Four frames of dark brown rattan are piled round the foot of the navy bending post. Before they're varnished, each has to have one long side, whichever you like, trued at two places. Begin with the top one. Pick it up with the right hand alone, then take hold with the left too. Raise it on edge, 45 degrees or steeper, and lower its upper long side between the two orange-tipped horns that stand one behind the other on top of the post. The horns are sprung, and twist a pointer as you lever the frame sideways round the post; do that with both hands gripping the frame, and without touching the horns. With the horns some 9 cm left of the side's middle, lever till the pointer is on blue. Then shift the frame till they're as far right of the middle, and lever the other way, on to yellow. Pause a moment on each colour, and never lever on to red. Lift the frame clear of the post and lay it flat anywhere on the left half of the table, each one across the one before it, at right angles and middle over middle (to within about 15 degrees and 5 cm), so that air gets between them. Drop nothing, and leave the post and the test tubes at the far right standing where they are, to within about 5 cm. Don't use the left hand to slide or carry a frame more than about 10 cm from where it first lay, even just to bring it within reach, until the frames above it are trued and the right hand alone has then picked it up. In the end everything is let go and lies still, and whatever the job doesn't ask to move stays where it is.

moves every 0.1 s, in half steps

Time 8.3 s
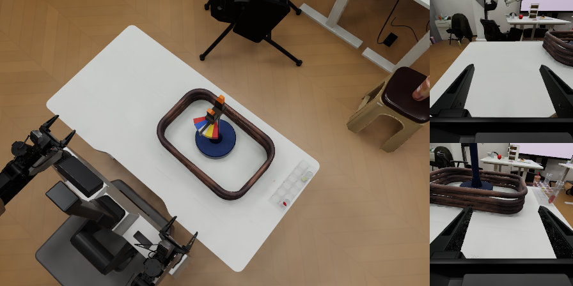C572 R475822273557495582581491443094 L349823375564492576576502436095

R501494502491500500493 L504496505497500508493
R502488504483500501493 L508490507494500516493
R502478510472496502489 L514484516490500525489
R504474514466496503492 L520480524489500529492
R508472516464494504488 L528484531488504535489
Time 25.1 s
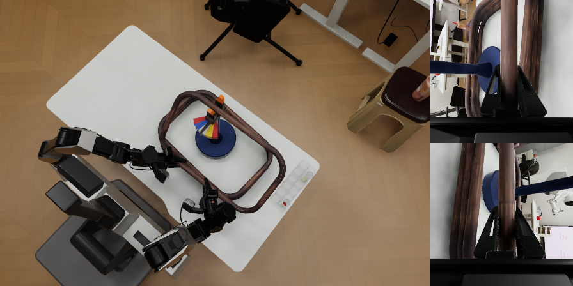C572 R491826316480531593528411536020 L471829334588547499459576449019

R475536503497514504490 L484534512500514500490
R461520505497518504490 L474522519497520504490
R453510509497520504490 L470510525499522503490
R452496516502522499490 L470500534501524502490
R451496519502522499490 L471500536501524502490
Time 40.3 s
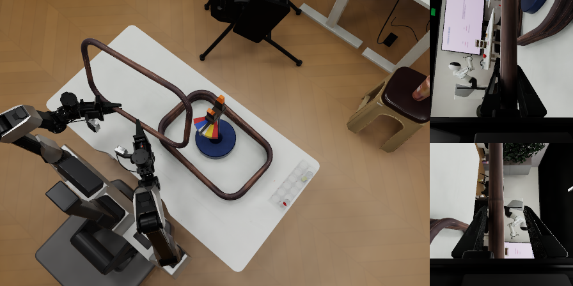C572 R425807369476506597500400507052 L405814390597516515488596474019

R482508500497490493500 L448500558497482499490
R489508496497492493500 L453502551497484499490
R510512473496498495500 L455502554496480500490
R525512451494502496500 L456502561496476500490
R528516451494504496500 L465502552496478500490
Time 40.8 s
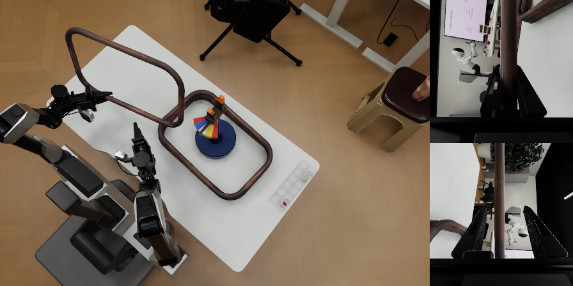C572 R425805364469506595498400506052 L395813403595515529493596474019

R536522454486506504500 L469502557496472500490
R549534453476508511500 L470504567496466500490
R539530466479508508500 L477506550494474501490
R537528471479508508500 L485512538495474503490
R542538471471508514500 L486514540495466503490
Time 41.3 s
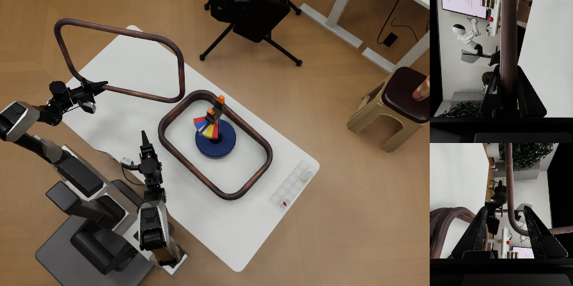C572 R433808356470516594508402519052 L390812415585515550498597474019

R554540470466510518500 L488522535495460503490
R553536473466512518500 L495526518495464503490
R552538475468512517500 L501534497495466503490
R551534476469510519500 L506540489495466504490
R552536475467510520500 L510546475494468505490
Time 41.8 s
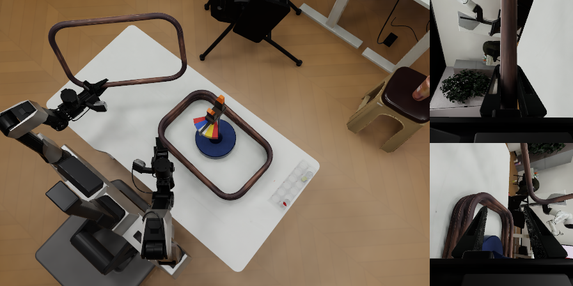C572 R444814351470533589527413542052 L389818419563518576503597474019

R553536477466512518500 L513548467494468505490
R552536475466512518500 L516550459494468505490
R552536473467510520500 L521550455494470505490
R553538473467510520500 L525552451494472507490
R555538472465512519500 L527552450496470506490
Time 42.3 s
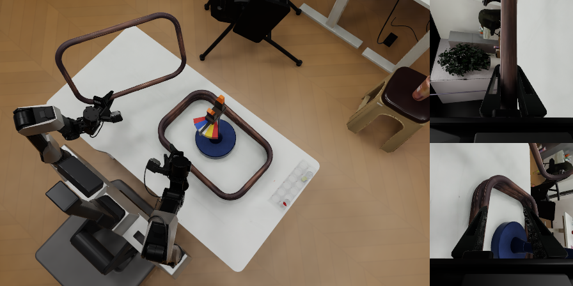C572 R455819345467549581544432559052 L392828410537522590507596473019

R555540472465512519500 L527550450496472506490
R554542470466510521500 L530548451497472508490
R555544467466510521500 L525540459497476508490
R555544466465510519500 L524530467499478507490
R554542464465510519500 L517524474501480506490
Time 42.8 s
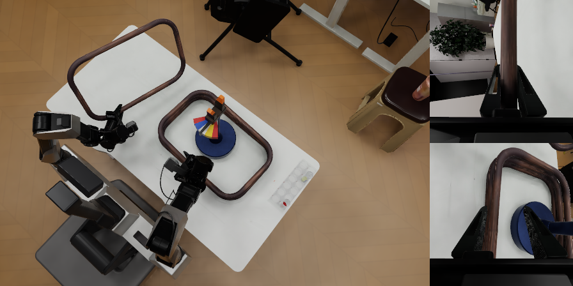C572 R467825338461561569559459570052 L399839400516527595510595471019

R551542463466508521500 L515518480503482505490
R550542461467508520500 L511518481501484506490
R550542461466508518500 L510514484503484507490
R531530472476506511500 L505506491506490508490
R527528476480504509500 L504504494506492508490
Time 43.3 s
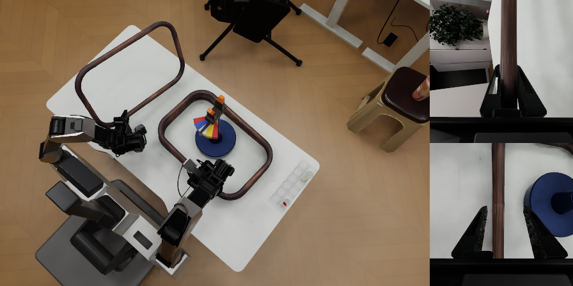C572 R478831332455567559567482572052 L403843396505530595511595470019

R522528472479502512500 L500504491505490506490
R527530472477504513500 L505504491504490505490
R515524480484502508500 L502500495505496506490
R510520484486502504500 L503502496505494506490
R507520481485500505500 L502502495505492506490
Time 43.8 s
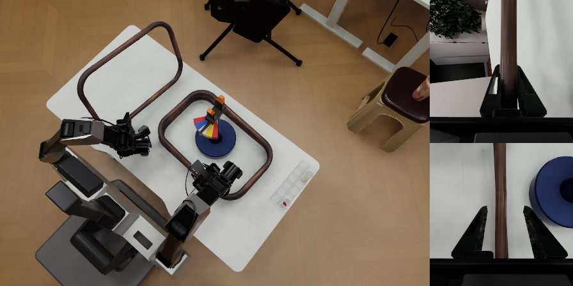C572 R483833329451568554569494572052 L405845394498531595514594470019

R509522481485500505500 L506506493505494506490
R508520483487500506500 L501506493505496506490
R502516486490500502500 L502500495507494506490
R498514490492500502500 L503500496505494506490
R495514489491498500500 L505504496503496507490
